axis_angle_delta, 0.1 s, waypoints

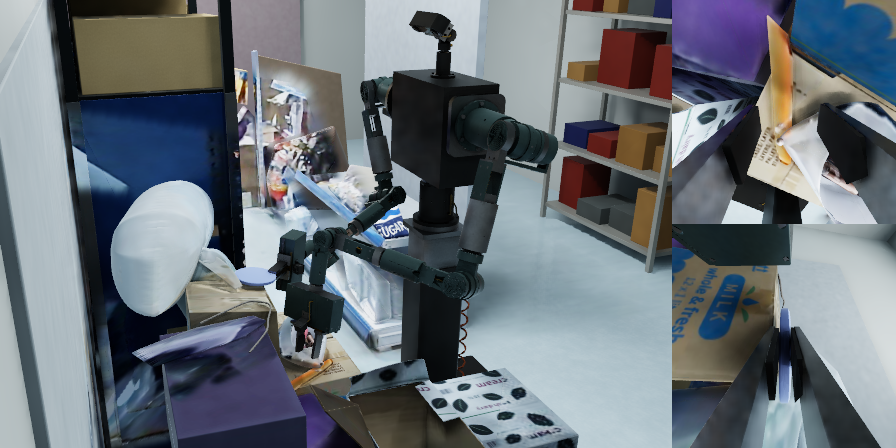R 518 107 227, 64 76 7, -11 0 99, 9. L 476 253 76, 18 10 -98, 51 -86 1, 45. Camera 943 1741 977, -32 -88 -34, -94 34 0

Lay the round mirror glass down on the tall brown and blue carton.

right position: 1.1 0.9 -0.8; rotation: 0.00 0.97 0.23 0.5; gripper: 0.0
left position: -0.1 0.0 0.0; rotation: 0.66 0.55 0.52 0.4; gripper: 4.6
